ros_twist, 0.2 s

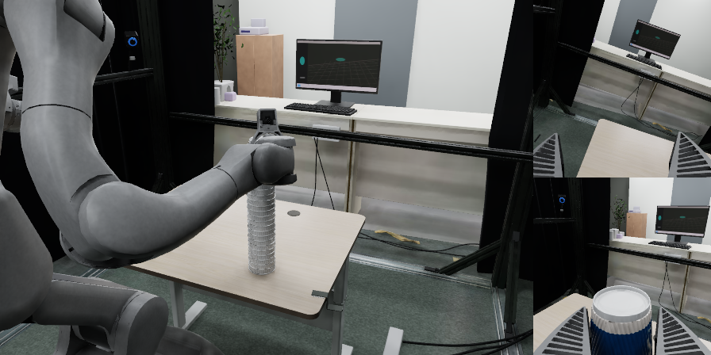R 485 -272 356, 83 49 -25, 51 -86 0, 73. L 360 260 406, 94 0 -34, 11 -94 32, 119. Camera -447 -720 682, 84 39 -36, 42 -91 -1

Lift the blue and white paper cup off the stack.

right_twist: {linear: {x: -0.001, y: 0.001, z: -0.003}, angular: {x: 0.00, y: 0.00, z: 0.00}}
right_gripper: {position: 0.073}
left_twist: {linear: {x: 0.000, y: 0.000, z: 0.000}, angular: {x: 0.00, y: 0.00, z: 0.00}}
left_gripper: {position: 0.119}
